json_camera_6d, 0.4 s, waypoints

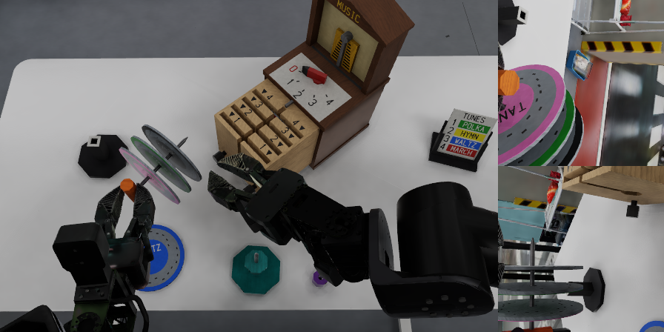R -46 6 671, -63 -32 71, -65 71 -26, 14. L -186 40 705, -6 -67 74, 99 -11 -2, 20. Camera 858, -1 -44 -90
{"right": {"position": [-0.046, 0.006, 0.671], "rotation": [0.422, 0.628, 0.653, -0.654, 0.710, -0.261], "gripper": 0.014}, "left": {"position": [-0.186, 0.040, 0.705], "rotation": [-0.091, -0.736, -0.671, 0.994, -0.106, -0.018], "gripper": 0.020}}

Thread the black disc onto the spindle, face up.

{"right": {"position": [-0.053, 0.015, 0.664], "rotation": [0.423, 0.625, 0.657, -0.643, 0.718, -0.269], "gripper": 0.015}, "left": {"position": [-0.186, 0.040, 0.705], "rotation": [-0.090, -0.736, -0.671, 0.994, -0.106, -0.018], "gripper": 0.000}}
